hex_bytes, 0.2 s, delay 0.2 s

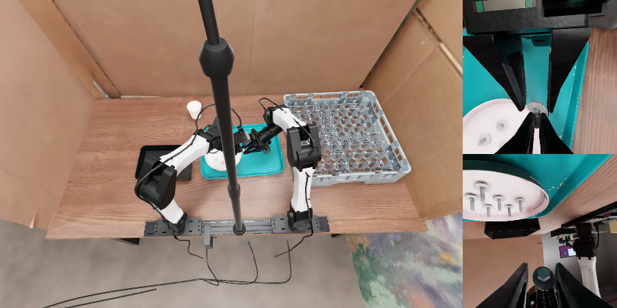R 46 860 499, -78 53 -34, 34 -10 -94, 23. L 23 841 489, 60 77 21, 34 -1 -94, 3. Camera 989, -1 87 49, 100 2 0

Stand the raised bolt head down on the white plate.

8548606EB82991973E9E07B979682684369B6F5FFF
